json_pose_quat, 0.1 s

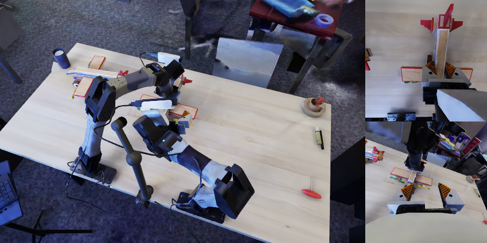R 249 -39 229, 91 5 -41, 19 -94 29, 95. L 426 39 99, 34 -1 -94, 0 -100 1, 31. Camera -246 -248 1037, 51 17 -85, 32 -95 0
{"right": {"position": [0.249, -0.039, 0.229], "rotation": [0.071, 0.825, 0.160, 0.537], "gripper": 0.095}, "left": {"position": [0.426, 0.039, 0.099], "rotation": [0.006, 0.985, 0.000, 0.172], "gripper": 0.031}}

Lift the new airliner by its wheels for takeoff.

{"right": {"gripper": 0.096}, "left": {"position": [0.425, 0.040, 0.096], "rotation": [0.004, 0.986, 0.004, 0.169], "gripper": 0.000}}
